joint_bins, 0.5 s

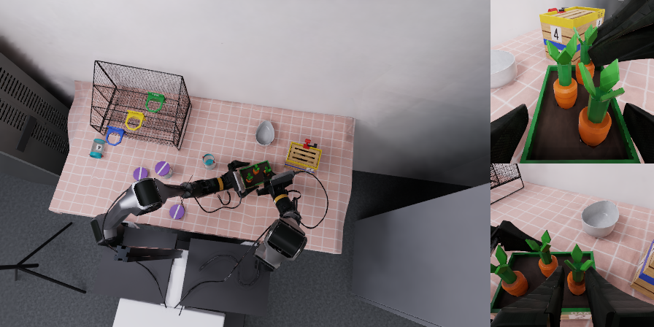R joints -26 92 -14 -62 -53 16, 305 -262 94, 76 42 -49, 47 -88 -2, 21. L joints -57 133 -69 10 -42 -8, 301 -197 47, 45 -83 -34, -88 -47 -1, 99. Camera -6 -209 1212, 29 4 -96, 14 -99 1

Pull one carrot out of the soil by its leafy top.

133 133 127 136 128 124 51 128 132 122 128 130 128 254
